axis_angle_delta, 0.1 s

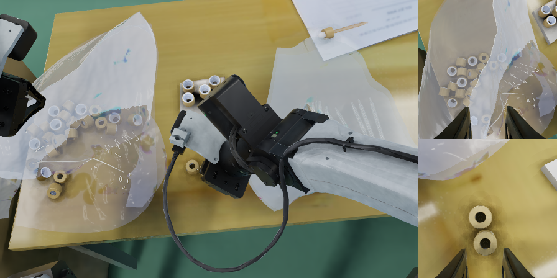R 220 38 47, 16 46 -88, 94 -35 -1, 29. L 259 279 209, 45 -18 -87, -35 -94 1, 29. Camera 0 1 700, 38 6 -92, 3 -100 -5

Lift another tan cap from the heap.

right position: -0.3 0.0 -1.8; rotation: -0.84 0.55 -0.01 1.5; gripper: 2.8
left position: 0.0 0.0 0.0; gripper: 2.8
